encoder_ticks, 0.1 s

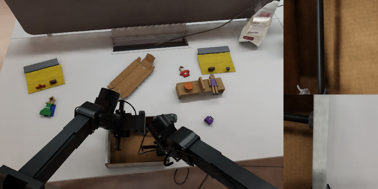R joints 35 110 79 -44 10 35, 349 -90 44, 29 0 -96, -2 -100 0, 8. L joints -23 127 100 -41 23 72, 427 26 40, 10 -52 -85, -97 14 -20, 12. Camera 155 7 756, 50 -3 -87, -8 -100 0
2451,3298,2946,1548,2167,2448,8,1782,3494,3182,1581,2315,2872,12

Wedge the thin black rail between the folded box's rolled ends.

2450,3300,2943,1538,2178,2455,0,1781,3503,3193,1568,2316,2875,11
